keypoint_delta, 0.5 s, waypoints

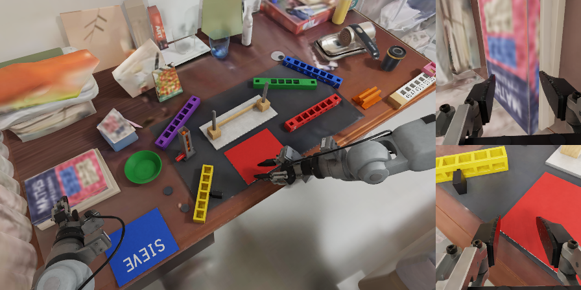R 115 761 370, -76 61 22, 31 5 95, 41. L -412 736 256, -46 54 71, 28 84 -46, 46. Camera 814, -1 86 52, 100 1 0

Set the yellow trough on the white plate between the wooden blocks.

R432523445488477478466471474 L500500500499496503501503498
